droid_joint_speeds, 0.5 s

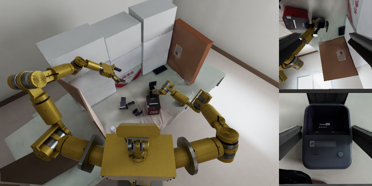R joints -31 79 34 -56 25 65 40, 675 -130 29, 59 11 -80, 22 -97 3, 89. L joints -69 74 94 -100 -32 -37 93, 562 139 382, 35 -56 -75, 92 35 17, 90. Camera -193 -15 1255, 56 2 -83, 2 -100 -1

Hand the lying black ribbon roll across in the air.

[0.05, -0.07, 0.00, -0.19, 0.11, 0.14, 0.01, 0.00, 0.00, 0.00, 0.00, 0.00, 0.00, 0.00, 0.00, 0.00]
